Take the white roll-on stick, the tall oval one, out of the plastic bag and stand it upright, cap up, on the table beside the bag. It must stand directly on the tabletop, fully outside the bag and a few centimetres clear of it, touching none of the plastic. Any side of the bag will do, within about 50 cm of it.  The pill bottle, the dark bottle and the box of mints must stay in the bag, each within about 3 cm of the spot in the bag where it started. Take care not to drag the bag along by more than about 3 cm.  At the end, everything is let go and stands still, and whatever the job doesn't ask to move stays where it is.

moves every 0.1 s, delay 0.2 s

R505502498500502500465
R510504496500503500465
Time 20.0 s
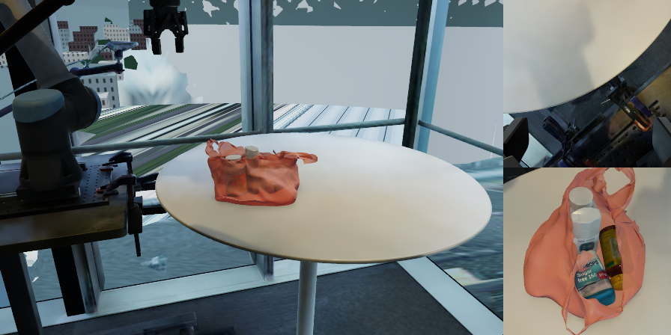C520 R447521516502600498455499411085

R525511489500508500465
R539517483501512500490
R554525476501517501476
R565532471501521501492
R571539469501523501500
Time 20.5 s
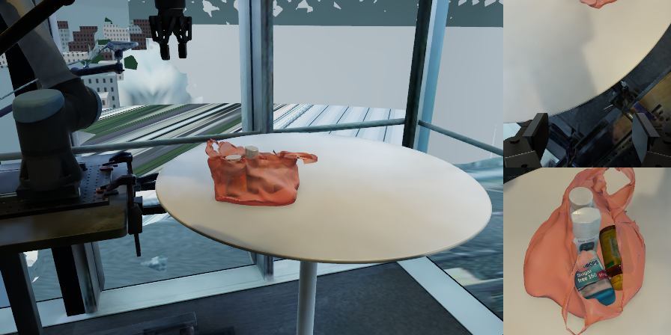C520 R453523513502600498449500414050

R574544467501525501500
R573550467501525501500
R572554468501526501500
R569559469501526501500
R566563471501526501500
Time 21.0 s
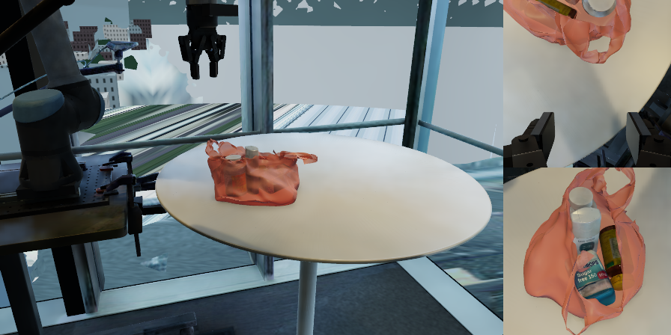C520 R475535504501600499429500429050

R558564474501524501500
R552564477501523501500
R539554482501519501500
R529544486501515500500
R518530491501510500500
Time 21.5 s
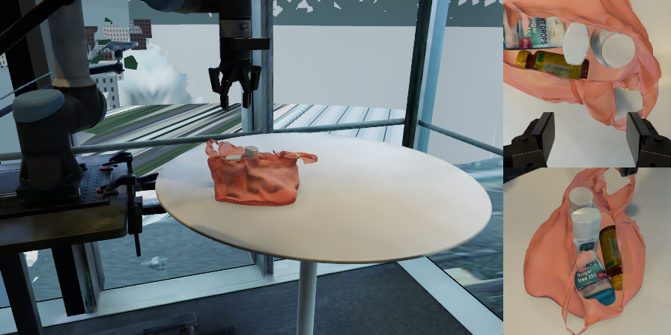C520 R493554496500600499414500449050

R510518494501506500500
R505511497500503500500
R501506498
R500504499
R499503500
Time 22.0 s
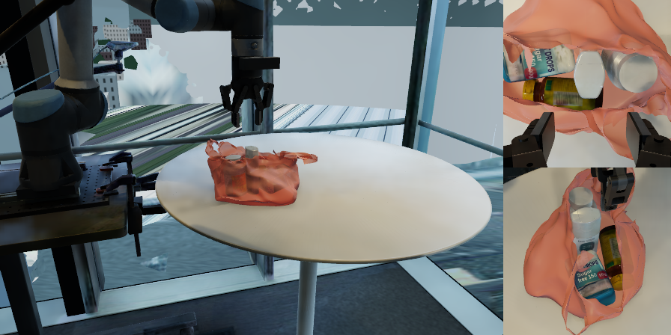C520 R498560494500600500410500456050

R499503500
R499502500
R499502500
hold
hold
